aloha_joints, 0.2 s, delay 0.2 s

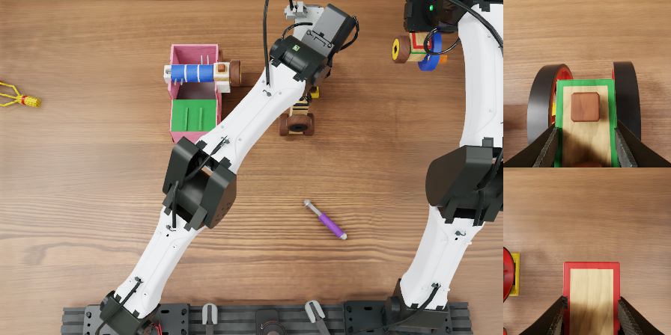R joints -4 126 134 -68 -2 -2, 528 -290 247, 50 -1 -86, -4 -100 -1, 31. L joints -39 146 142 -52 -24 -29, 525 -79 145, 66 0 -76, -3 -100 -2, 31. Camera 20 23 905, 32 0 -95, -2 -100 -1
[-0.684, 2.550, 2.476, -0.901, -0.415, -0.508, 0.34, -0.073, 2.195, 2.346, -1.193, -0.040, -0.039, 0.34]

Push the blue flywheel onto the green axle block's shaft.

[-0.694, 2.562, 2.465, -0.865, -0.433, -0.523, 0.00, -0.073, 2.195, 2.346, -1.193, -0.040, -0.039, 0.00]
